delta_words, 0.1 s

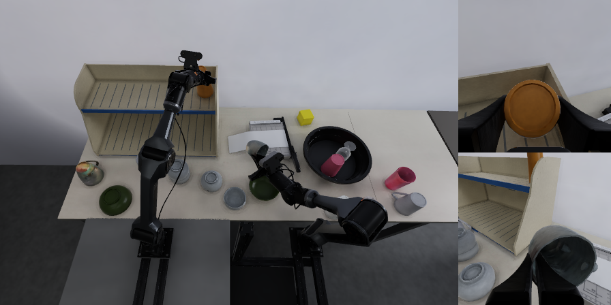R 121 809 471, -56 26 78, 81 -5 59, 3. L -102 662 780, 22 53 82, 97 1 -26, 58. Camera 1017, 2 86 52, 100 -2 0

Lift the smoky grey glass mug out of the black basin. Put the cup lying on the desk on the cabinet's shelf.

R left 1 up 2 tipaway 0 close 3 L down 2 tipnear 1 close 41
